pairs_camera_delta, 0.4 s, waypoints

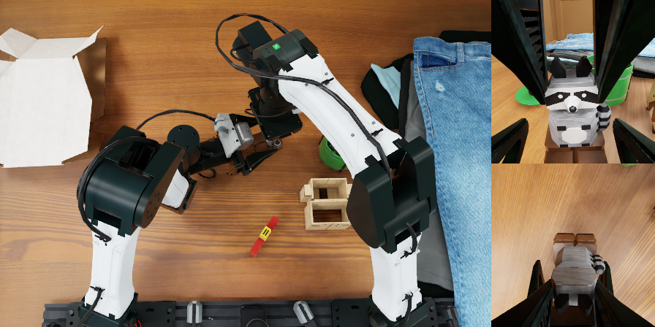R 51 -69 817, -1 33 94, 37 88 -31, 32. L 41 -55 853, 93 -30 20, 35 90 -27, 69. Camera 866, 2 -32 -95

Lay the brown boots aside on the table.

R: position x=+0 y=-3 z=-8 rotation rx=+1.1 ry=-0.5 rz=+0.2 grip=-7 | L: position x=-2 y=+9 z=+14 rotation rx=-2.3 ry=-1.1 rz=+0.3 grip=+1
